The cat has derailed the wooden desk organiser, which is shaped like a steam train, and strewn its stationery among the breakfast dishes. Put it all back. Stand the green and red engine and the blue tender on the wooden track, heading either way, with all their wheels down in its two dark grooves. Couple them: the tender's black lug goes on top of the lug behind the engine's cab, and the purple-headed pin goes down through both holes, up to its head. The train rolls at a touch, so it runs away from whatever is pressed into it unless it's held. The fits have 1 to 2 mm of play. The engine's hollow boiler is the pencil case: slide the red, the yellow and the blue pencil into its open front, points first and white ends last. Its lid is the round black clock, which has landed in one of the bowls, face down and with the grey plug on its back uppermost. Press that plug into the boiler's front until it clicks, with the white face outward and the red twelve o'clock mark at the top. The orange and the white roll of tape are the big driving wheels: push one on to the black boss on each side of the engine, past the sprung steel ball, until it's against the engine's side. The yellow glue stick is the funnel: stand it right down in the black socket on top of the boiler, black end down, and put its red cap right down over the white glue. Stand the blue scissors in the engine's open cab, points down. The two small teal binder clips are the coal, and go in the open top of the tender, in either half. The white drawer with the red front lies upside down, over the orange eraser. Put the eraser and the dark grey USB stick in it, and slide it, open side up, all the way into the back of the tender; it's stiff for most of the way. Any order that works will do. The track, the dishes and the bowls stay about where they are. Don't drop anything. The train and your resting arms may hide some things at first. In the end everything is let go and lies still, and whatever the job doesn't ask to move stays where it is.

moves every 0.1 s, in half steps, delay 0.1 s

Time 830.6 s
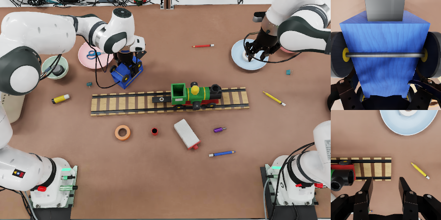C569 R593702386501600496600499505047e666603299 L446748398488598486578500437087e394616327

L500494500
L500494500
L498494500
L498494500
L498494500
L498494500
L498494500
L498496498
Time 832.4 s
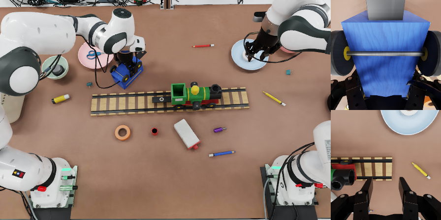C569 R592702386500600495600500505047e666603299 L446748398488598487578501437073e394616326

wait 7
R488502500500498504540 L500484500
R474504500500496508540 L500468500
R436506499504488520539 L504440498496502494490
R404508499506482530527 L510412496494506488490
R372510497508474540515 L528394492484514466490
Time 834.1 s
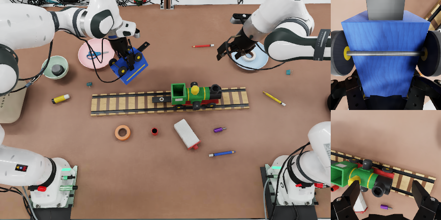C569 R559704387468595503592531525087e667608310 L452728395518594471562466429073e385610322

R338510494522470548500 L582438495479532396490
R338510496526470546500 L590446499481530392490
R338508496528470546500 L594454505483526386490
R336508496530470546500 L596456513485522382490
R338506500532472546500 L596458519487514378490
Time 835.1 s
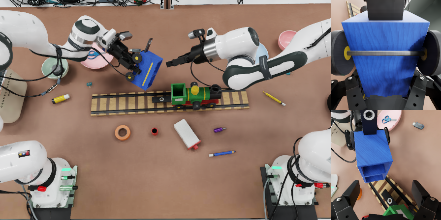C569 R502708386421560511553558561087e648627340 L473720383578525442471433432073e365632343

R464490514514494512500 L530450550496490452490
R484486514512496506500 L518448548498490466490
R496486510508496504500 L512446546498490474490
R498486508508496502500 L508448544500490478490
R498488504508496502500 L508450542498490478490
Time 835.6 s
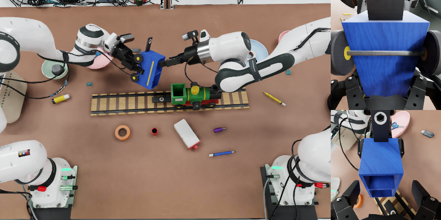C569 R494708387416554511547559566087e642632345 L478721384581508442458439433073e363643348

R498488502506496502500 L506454540498490478490
R500492502 L504464534498490482490
R500494502 L502480524498494488490
R502496500 L504492512498496492490
R502496500 L504500502
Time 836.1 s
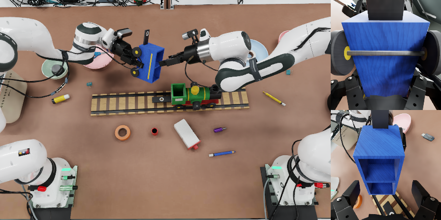C569 R493707388416553512546557568087e642633345 L478714389584501445456442431073e361644348

R500496498 L506502498
R500496496 L504502496
hold
hold
R502502498
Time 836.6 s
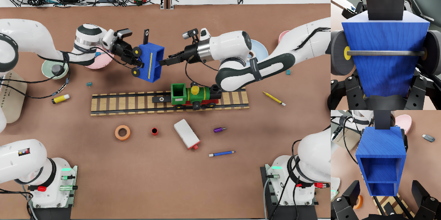C569 R493707388415552512545558568087e642633345 L479714390584499446455443431073e360646349

R502504498
R502504498
R494508498
R484510496500500496500
R474516498
R462520500498500496500
R456526506
R452528514
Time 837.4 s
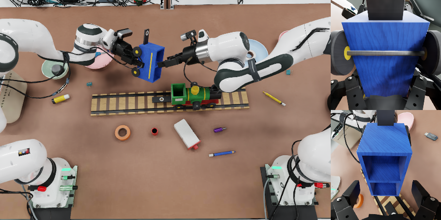C569 R491708386416553510544557569087e640634346 L479714390584499446455443431073e360646349

R452528516
R454526518
R460520518
R468514518498506500500
R474510518498506500500
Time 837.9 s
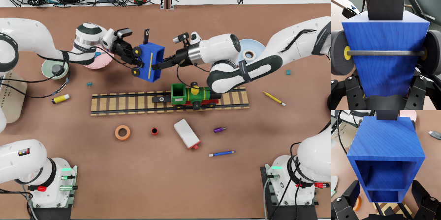C569 R485712386416554509544557570087e634636347 L479714390584500446455443431073e361645349

R480508516498506500500
R484504514498506500500
R486502514498506500500
R488500512498506500500
R488500512498506500500
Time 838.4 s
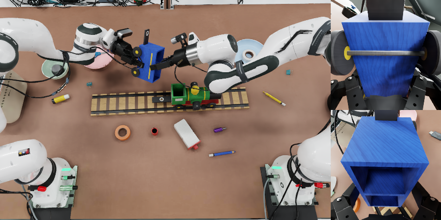C569 R483713387416554510544556570087e632637348 L479715390584500445455443431073e361645349

R488500512498506500500
R490500510
R492496506
R498496504
R504496502
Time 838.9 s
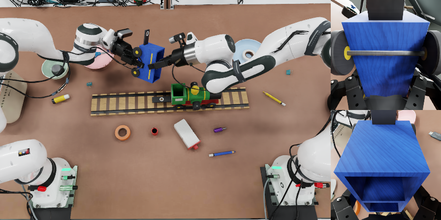C569 R481714388416554511546557568087e630637348 L479715389584500445455443431073e361645349

R508498502
R508498502
R508498500
R506498496
R504500496
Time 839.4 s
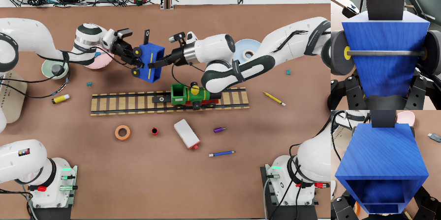C569 R481714389416554512546557568087e629637348 L479715389584500446456442431073e361645349

R504502494
R504506492
R504506492498498500460
R504504494498498500460
R504502498498500500460
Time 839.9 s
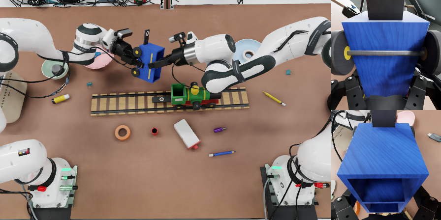C569 R481713389417554512546557568080e629636347 L478715390584501446456442431073e361645349

R504500500500500500460 L502496498
R504500500500500500460 L502496498
R504500500500500500460 L502496498
L502496498
L502496498
L500496498
L500496498
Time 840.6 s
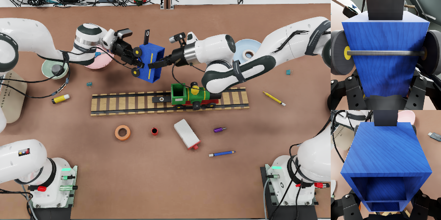C569 R482713388417554511546557568073e629636347 L479715390584501446456442431073e361645349

hold
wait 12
L498498498500502500514
L498498498500502500514
L498498498500502500514
L498502502500500500509
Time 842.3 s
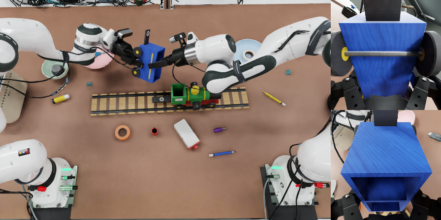C569 R482713388417554511546557568073e629636347 L479714389584500445455442432083e361645349

L498510508
L498510508
L498508508
L498508508
L498508508
L498508508
R498498502 L500508506
R496498502 L490508510
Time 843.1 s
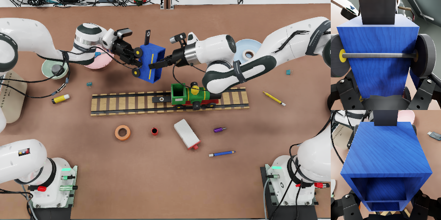C569 R482714388417554511546557568073e630636347 L478713389584499445455442432087e360645349

R496496502 L480508516
R496496502 L458508530
R496494502 L440508539
R494494502 L428508543
R494492500 L424512545
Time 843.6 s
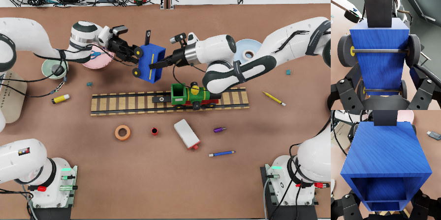C569 R483714388417555511547557568073e630636347 L474713393585499447456443431087e359645349

R492492500 L426516535502506508500
R490488498 L434520527504506514500
R490486496 L434516501512506528500
R490488496 L428510479520506540500
R488482494494504502490 L412498455527506556500
